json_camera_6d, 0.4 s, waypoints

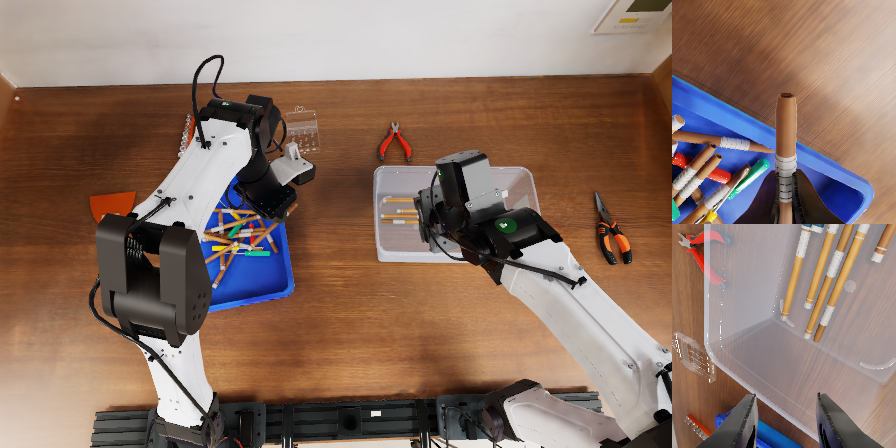R 153 -24 696, -18 -17 97, 23 95 21, 30. L -107 -14 750, 18 52 83, 73 50 -47, 7. Camera 794, 1 -37 -93
{"right": {"position": [0.153, -0.024, 0.696], "rotation": [0.957, -0.257, 0.136, 0.225, 0.951, 0.212], "gripper": 0.030}, "left": {"position": [-0.107, -0.014, 0.750], "rotation": [0.664, -0.691, 0.287, 0.725, 0.501, -0.472], "gripper": 0.007}}

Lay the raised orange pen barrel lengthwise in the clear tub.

{"right": {"position": [0.094, 0.007, 0.678], "rotation": [0.883, -0.445, 0.149, 0.366, 0.852, 0.373], "gripper": 0.033}, "left": {"position": [-0.054, -0.019, 0.704], "rotation": [0.697, -0.696, 0.173, 0.656, 0.522, -0.545], "gripper": 0.000}}
